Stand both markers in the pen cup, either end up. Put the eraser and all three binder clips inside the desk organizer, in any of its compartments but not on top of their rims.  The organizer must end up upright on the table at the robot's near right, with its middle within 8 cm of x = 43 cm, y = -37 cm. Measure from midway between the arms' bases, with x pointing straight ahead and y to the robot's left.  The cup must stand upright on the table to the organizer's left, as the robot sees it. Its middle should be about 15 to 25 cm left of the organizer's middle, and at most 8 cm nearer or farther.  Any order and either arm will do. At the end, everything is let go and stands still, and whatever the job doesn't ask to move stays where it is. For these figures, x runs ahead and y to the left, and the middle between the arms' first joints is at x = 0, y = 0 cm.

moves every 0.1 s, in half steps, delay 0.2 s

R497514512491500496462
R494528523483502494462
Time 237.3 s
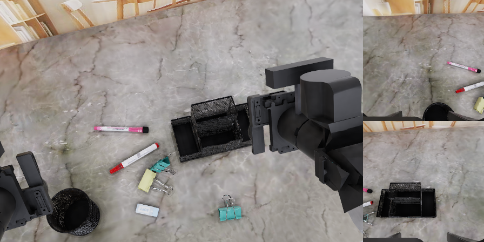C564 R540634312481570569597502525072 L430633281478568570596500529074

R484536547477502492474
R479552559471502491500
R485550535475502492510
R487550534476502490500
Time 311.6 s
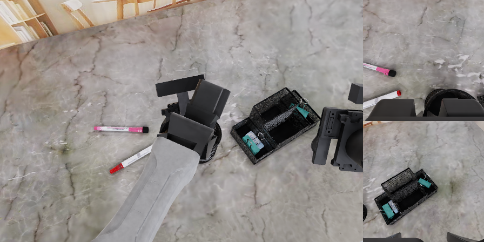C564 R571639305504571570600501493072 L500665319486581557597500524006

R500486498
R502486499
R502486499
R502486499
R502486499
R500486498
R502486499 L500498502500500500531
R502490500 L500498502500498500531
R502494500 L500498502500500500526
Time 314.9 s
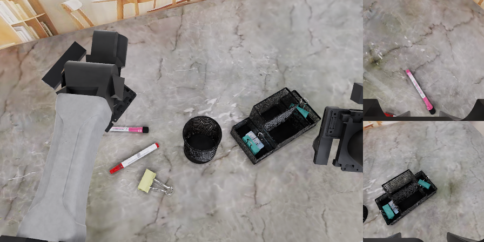C564 R572637304505570571600500493072 L460657331469588537553484583047

L475538483488486499500
L482536481488492499500
L484536483489494501500
L482542483489494501500
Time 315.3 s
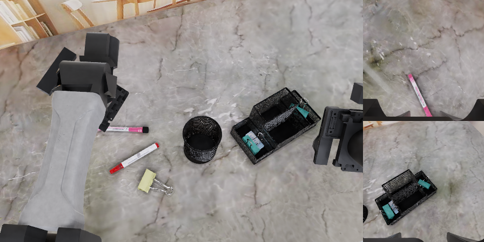C564 R572637304505570571600500493072 L458661332469589534546483587047

L481542485489494501500
L480540489491496502500
L481536493493496502500
L482538491493496502500
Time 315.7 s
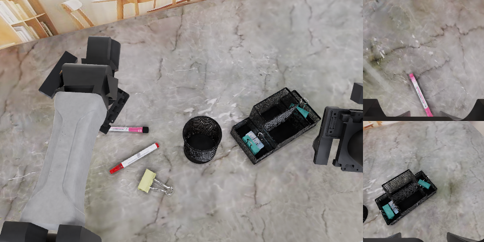C564 R572637304505570571600500493072 L458664332468589532546484588047

L480534489491496504500
L481532487491496504500
L481526485491496504500
L481522485493496502500
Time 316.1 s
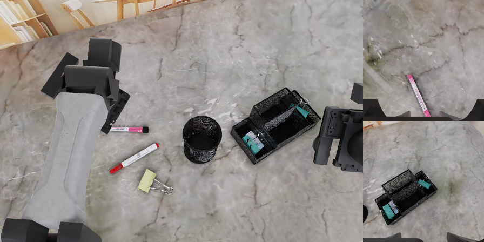C564 R572637304505570571600500493072 L458666333468589532546484588047

L479520484493496502500
L480520482491496504500
L479514484493496502500
L481512485493496502500
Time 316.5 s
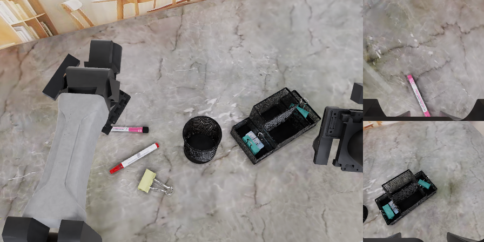C564 R572637304505570571600500493072 L458667333468589532546484588047

L481512485493496502500
L481514485493496502500
L481512485493496502500
L479514484493496502500
L481512485493496502500
L481514485493496502500
L479512484493496502500
L479512484493496502500
L472528487493496504500
L463542491492498506500
L452560486490496508500
L443568481487494509500
L449572483487496509500
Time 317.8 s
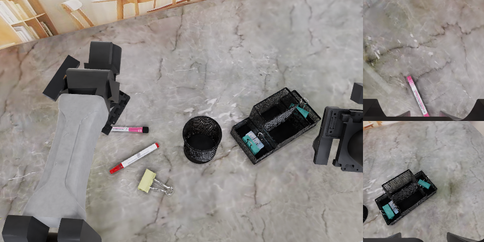C564 R572637304505570571600500493072 L456670333468589532545484588047

L455566489490498508500
L467554492490500508500
L471550491490500508500
L474546487490500506500
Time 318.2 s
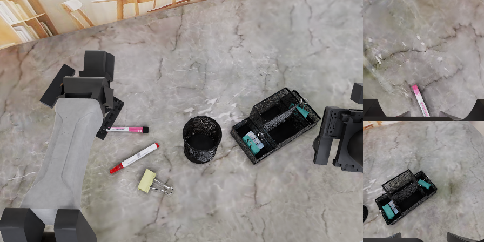C564 R572637304505570571600500493072 L452677333467590530543486589047

L474536487492500506500
L475532485492500506500
L473534483490500506500
L474534479490500506500
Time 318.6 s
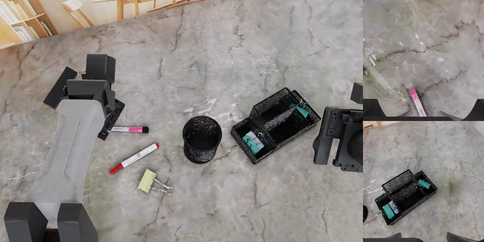C564 R572637304505570571600500493072 L452680335467589531543485589047

L475534477488500507500
L479528478488500505500
L486520482491500504500
L489516485493500502500
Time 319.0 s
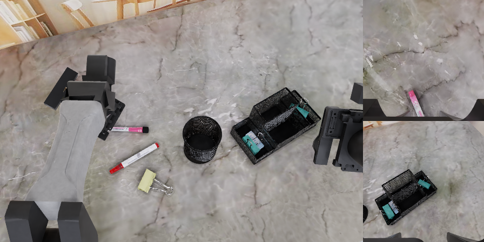C564 R572637304505570571600500493072 L452682335467589531543485589047

L495514486493500502500
L497512489496500501500
L495512488
L493512488
L493514486494500500500
L494514484493500502500
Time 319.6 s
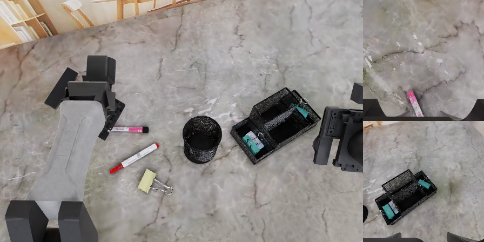C564 R572637304505570571600500493072 L452682336467589531543485589047

L494514484493500502500
L492514483493500502500
L492514483493500502500
L492514483491500502500
L492514483491500502500
L492514482491500502500
L494512484491500502500
L492512483491500502500
L492512483493500502500
L492512483493500502500
L492512483493500502500
L480516472489500503500
L469520461484500506500
L471520461484500506500
L476512467486500507500
L475510471488500505460
L475510471488500505460
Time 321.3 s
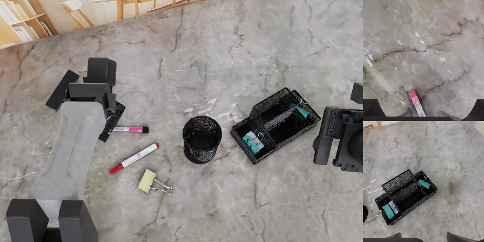C564 R572637304505570571600500493072 L452683334467590530544486589047

L476510471488500505467
L478508474488500505488
L482478475492502506493
L486448476494502507493
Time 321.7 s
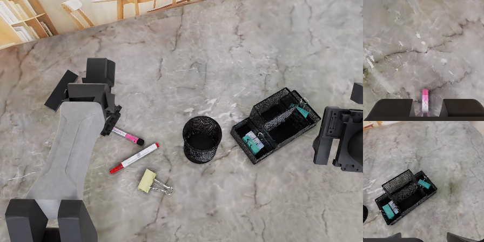C564 R572637304505570571600500493072 L451683334467590529544487589007

L496422476502506517493
L505396479512510526493
L518368478520516534493
L536346480529520540493
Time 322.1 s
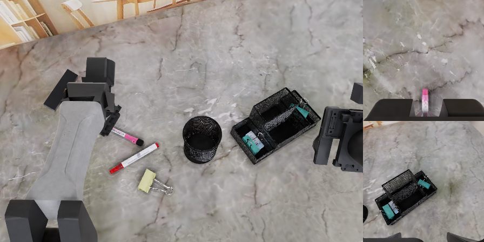C564 R572637304505570571600500493072 L451681333464589529545489589007

L548338490535522542493
L548344492536520544493
L547358487536518544493
L546366483534516546493
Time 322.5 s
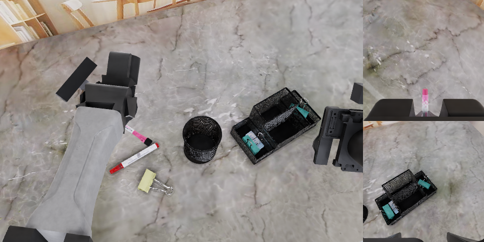C564 R572637304505570571600500493072 L463662332456577547559485580007

L549372480534514546493
L552370482534512546493
L553374481534512544493
L553376479536512544493
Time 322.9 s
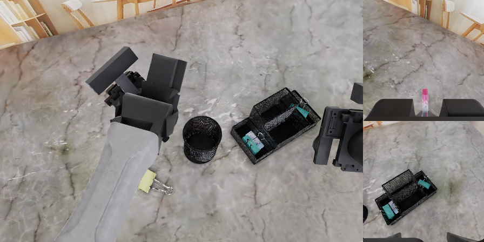C564 R572637304505570571600500493072 L476647331450559563571486569007

L549386478536510544493
L547392477537510542493
L544404480537510542493
L542412482537510541493
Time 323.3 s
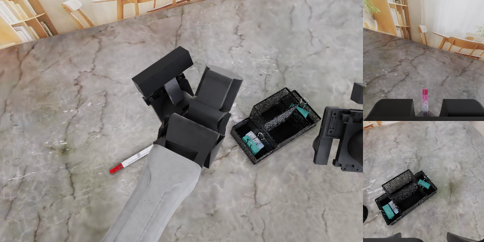C564 R572637304505570571600500493072 L491636329449539577581491558007

L536432487537508541493
L532446490536508536493
L513448491530504526493
L503452495526502521493
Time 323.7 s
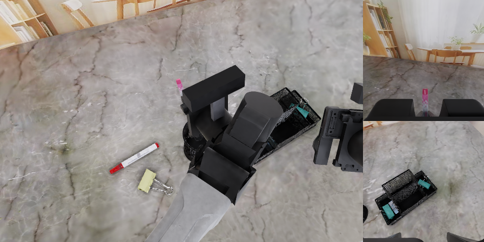C564 R572637304505570571600500493072 L502634328453518587588502547007

L499458498523502516493
L499476496519502515493
L502492492512504516493
L504502493509504515493
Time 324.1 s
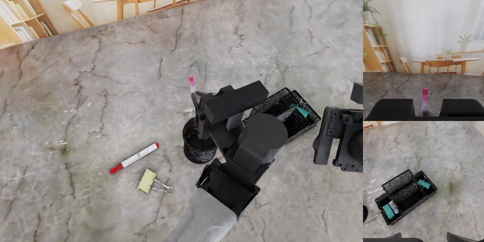C564 R572637304505570571600500493072 L505631329457504590590504543007

L501506496503502511493
L503514497504502509493
L507520498504504507493
L509524496506504508493
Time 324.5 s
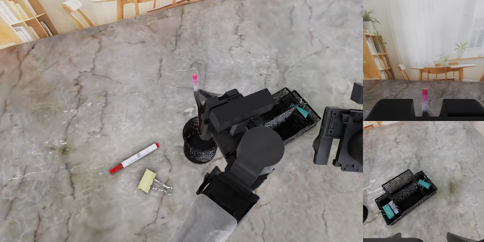C564 R572637304505570571600500493072 L506629329458498591591504542007

L509524496504504507493
L507522498503504505493
L501516496
L499514496
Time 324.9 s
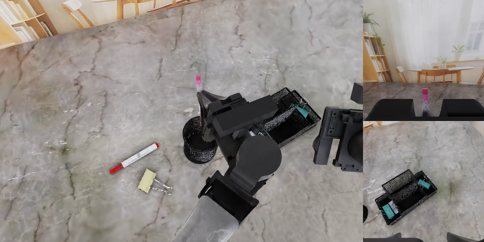C564 R572637304505570571600500493072 L508630329460494591591502541007

L497516495497500505493
L497520495494500507493
L497520495494500507493
L497522495494500509493
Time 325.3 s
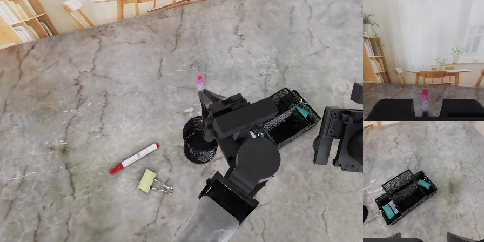C564 R572637304505570571600500493072 L508630329460492591592500540007

L497522495494500507493
L497522495494500507493
L497520495494500507493
L497520495494500507493
L497520495494500507493
L497520495494500507493
L495522495494500507493
L494538490492498508493
L493552488492496508493
L494568484494496509493
L492580482492494508493
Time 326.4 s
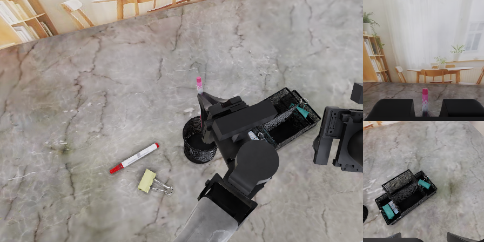C564 R572637304505570571600500493072 L508633328460493591592503540007

L492582482494494507493
L492574482497494503493
L491546485
L491536485
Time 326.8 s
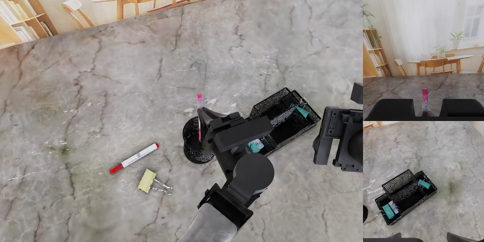C564 R572637304505570571600500493072 L508647326461496592592509539007

L491530487502494499493
L491524487502494499493
L491530487
L490528489
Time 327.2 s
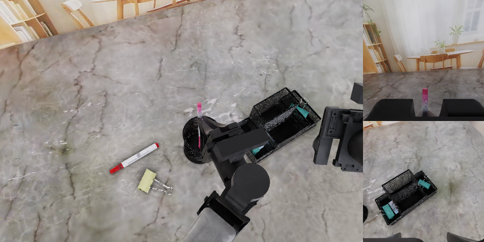C564 R572637304505570571600500493072 L509652325461495592592508539007

L490520489500494500493
L490516491500494500493
L490512491500494500493
L490510491500494502493
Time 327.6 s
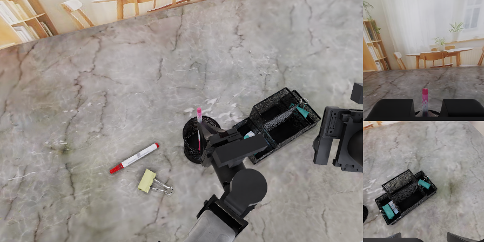C564 R572637304505570571600500493072 L509656324461495592592508539007

L490510491498494501493
L497500497500496498493
L505490503503500495493
L503490503503500495493
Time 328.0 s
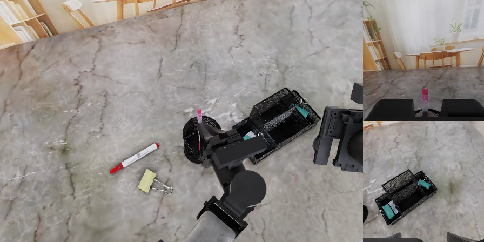C564 R572637304505570571600500493072 L509656324461494592592507539007

L503490503503498495493
L501492502503498495493
L501490502503498495493
L501490502503498495493
L501490502503498495493
L501490502503498495493
L501490502503498495493
L501490502503498495493
L501490502
L501492502
L503490503
